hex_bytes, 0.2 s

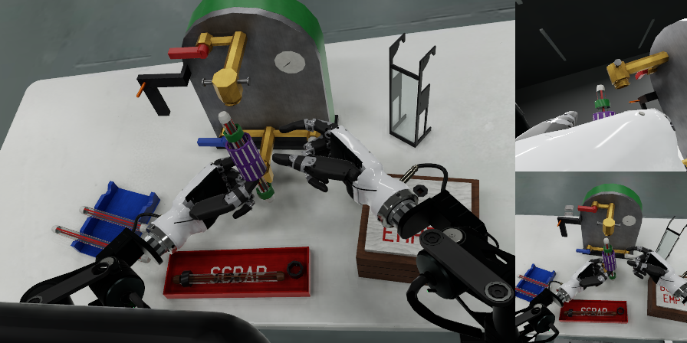R -84 519 398, -83 -50 25, 10 30 95, 52, tips -42 116 190, -42 184 204, -49 122 152, -69 128 142, -89 134 133. L -132 581 396, 90 -43 10, 0 22 97, 14, tips 37 103 197, 40 153 209, 44 111 154, 66 116 149, 87 119 142. Camera 714, -18 81 56, 98 22 0

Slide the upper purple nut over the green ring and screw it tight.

7E88477E37D97B37A463980080080080080080080080080080080080080080080089383C80D7E58497EEFFF800800800800800800800800800800800800800800800
